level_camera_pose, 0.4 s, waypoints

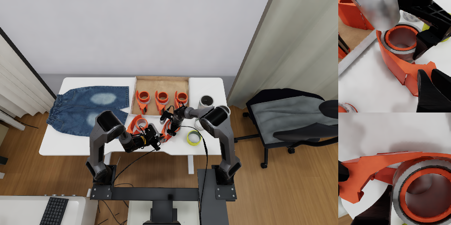R 41 1008 444, -12 99 6, 44 0 90, 93. L -36 974 370, 71 57 42, 51 0 -86, 12. Camera 1061, 1 88 48, 100 -1 0
R510752361488599506544500590093 L491744342571557542551500414012

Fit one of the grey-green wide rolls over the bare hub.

R509754361486599508544499590070 L491744342569560541551500414012
